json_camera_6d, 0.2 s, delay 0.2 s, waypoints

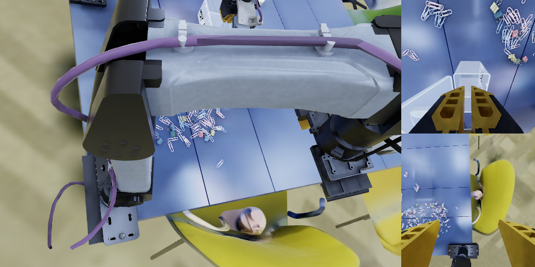R 191 34 455, 7 32 95, 21 92 -33, 93. L 78 -336 827, -39 40 83, -90 1 -43, 6. Camera 626, 38 -40 -84
{"right": {"position": [0.191, 0.034, 0.455], "rotation": [0.975, -0.220, 0.000, 0.208, 0.922, -0.325], "gripper": 0.093}, "left": {"position": [0.078, -0.336, 0.827], "rotation": [0.180, 0.917, -0.356, -0.903, 0.011, -0.429], "gripper": 0.006}}

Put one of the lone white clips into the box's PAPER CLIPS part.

{"right": {"position": [0.191, 0.034, 0.455], "rotation": [0.975, -0.220, 0.000, 0.208, 0.922, -0.325], "gripper": 0.093}, "left": {"position": [0.074, -0.351, 0.819], "rotation": [0.152, 0.917, -0.368, -0.908, -0.017, -0.418], "gripper": 0.003}}
